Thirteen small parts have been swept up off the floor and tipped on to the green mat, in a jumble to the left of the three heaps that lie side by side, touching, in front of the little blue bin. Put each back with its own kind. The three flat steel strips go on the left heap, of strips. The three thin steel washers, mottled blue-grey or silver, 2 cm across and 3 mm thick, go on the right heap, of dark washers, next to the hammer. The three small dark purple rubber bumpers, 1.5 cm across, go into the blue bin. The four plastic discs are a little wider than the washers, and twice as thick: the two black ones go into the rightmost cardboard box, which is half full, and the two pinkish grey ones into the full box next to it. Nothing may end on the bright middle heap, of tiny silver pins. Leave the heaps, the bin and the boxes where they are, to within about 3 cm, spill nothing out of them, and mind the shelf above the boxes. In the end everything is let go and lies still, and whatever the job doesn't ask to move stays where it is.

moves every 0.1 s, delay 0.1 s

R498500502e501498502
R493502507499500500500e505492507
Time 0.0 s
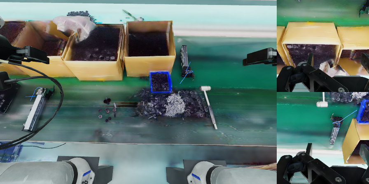C562 R594580318501588547400500502088e576534170 L414582322501589545400501501088e425535172

R485504515497500501500e510483516
R477506523495500501500e515473527
R469508529494500501500e516468536
R460513532494499501500e516467543
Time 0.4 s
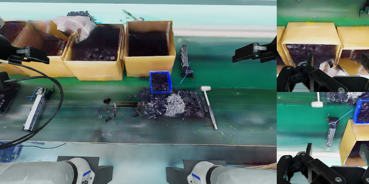C562 R585583326500591541400499502088e580526180 L414582322501589545400501501088e425535172

R450518534494499501500e514467551
R439524535493499501500e510468559
R428529533492498500500e503471567
R420536528492498500500e495475572
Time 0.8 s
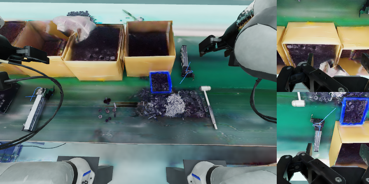C562 R559593339497595531400497499088e583514202 L414582322501589545400501501088e425535172

R413543521492498499500e487482573
R407550511492497499500e478490572
R403555500492497499500e470497570
R405558489492497499500e464504564
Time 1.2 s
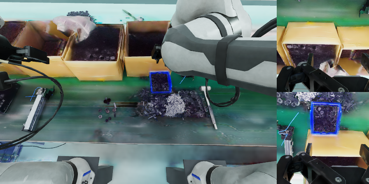C562 R521614343497598519400498495088e575509231 L414582322501589545400501501088e425535172

R409560478492498499500e459511556
R415561470493498499500e456516549
R425560464493498499500e457519540
R435555460494498499500e458521530
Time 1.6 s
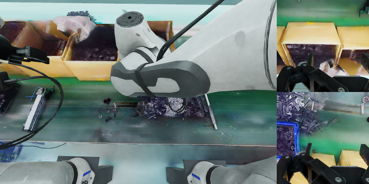C562 R485640329498600507400499491088e559514251 L414582322501589545400501501088e425535172

R447547462495499499500e463520522
R460538467496500499500e471518516
R473528474497500499500e479514511
R485516486e488508506
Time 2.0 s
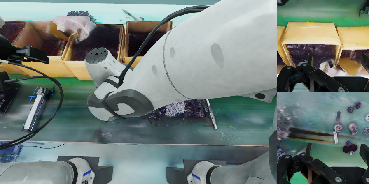C562 R467657314500600500401500490088e546521259 L414582322501589545400501501088e425535172

R495505497e496503502
hold
hold
hold
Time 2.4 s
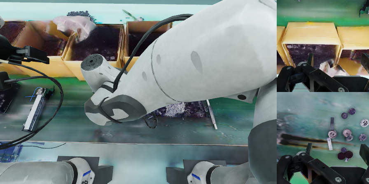C562 R465659313499600500401500490088e544523260 L414582322501589545400501501088e425535172

hold
R500505499500500499460 L489500500
R500510498500500499460 L478500500
R498514497500500500460 L471500501
R497513498500500501460 L473500502
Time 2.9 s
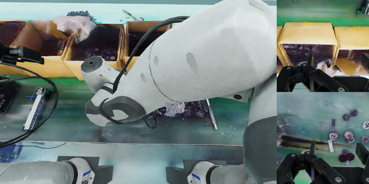C562 R465662312500600500401500490067e543524261 L407582321501589546400501501088e425535173

R498512498500500500465 L474500502
R499512497500500500474 L474500501
R498508498500500500483 L484500501
R498508499500500501492 L495500501
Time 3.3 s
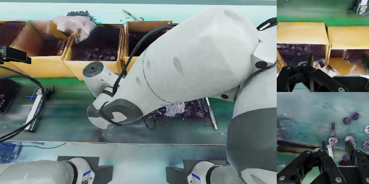C562 R465666311500600499401500490032e541526263 L398582322501589545400501501088e425533175

R499510499
R499515499
R499514499
R498510501
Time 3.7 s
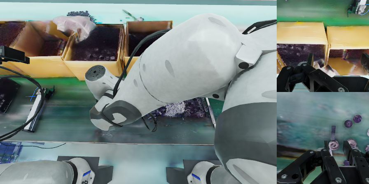C562 R465671310500600499401500490032e539527264 L398582322501589545400501501088e425532175

R498505501
R499506501
R499507500
R499507500
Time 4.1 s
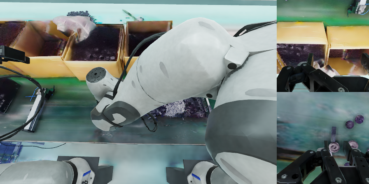C562 R465673310500600499401500490032e538529265 L398582322501589545400501501088e425532175

R499506501
R499504501
R499504501
R499504500
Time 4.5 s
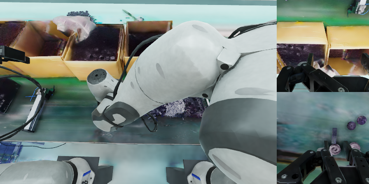C562 R465675310500600499401500490032e537529266 L398582322501589545400501501088e425532175

R499504500
R499504500
R499504500
R499504500
R499504500
R499504500
R499504500
R499504500
R499504500
R499504500
R499504500
R499504500
R499504500
R499504500
R499502500
R499500500
R499500500501500500468
R499500500500500500469
R499500500500500500471
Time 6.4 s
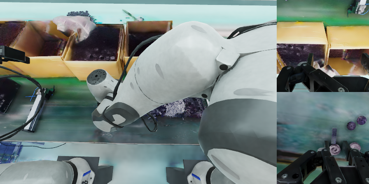C562 R465674310500600500401500490021e537529266 L398582322501589545400501501088e425532175

R501498500500500500480
R500499500500500500480
R500499500500500500480
hold
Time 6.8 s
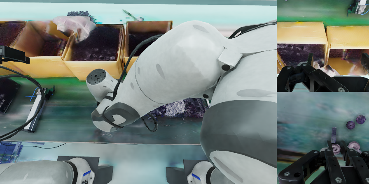C562 R465674310500600500401500490020e538528265 L398582322501589545400501501088e425532175

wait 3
R500478500
R500455500
R501462498
R502488497
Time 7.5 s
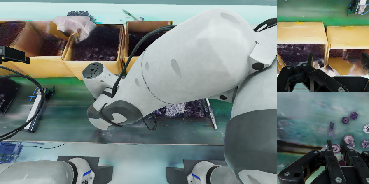C562 R465660311500600501401500490020e541525262 L398582322501589545400501501088e425532175

R500511499
R499505502
R500496502
hold
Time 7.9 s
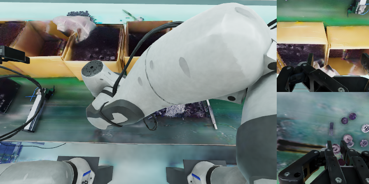C562 R465662311500600500401500490020e542524261 L398582322501589545400501501088e425532175

R500503499
R499502500
hold
hold
